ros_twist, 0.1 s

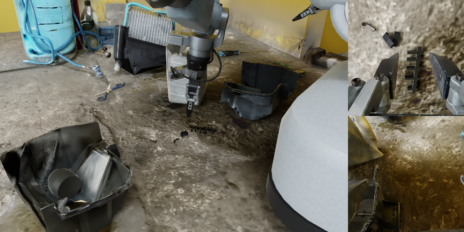R 260 -460 287, 79 13 -61, 15 -99 -2, 101. L 362 43 69, 9 6 -99, 50 -86 -1, 36. Camera -142 735 527, 55 -68 -48, -77 -64 0

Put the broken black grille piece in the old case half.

right_twist: {linear: {x: 0.000, y: 0.000, z: 0.000}, angular: {x: 0.00, y: 0.00, z: 0.00}}
right_gripper: {position: 0.101}
left_twist: {linear: {x: -0.044, y: -0.015, z: 0.004}, angular: {x: 0.09, y: -0.09, z: 0.08}}
left_gripper: {position: 0.037}
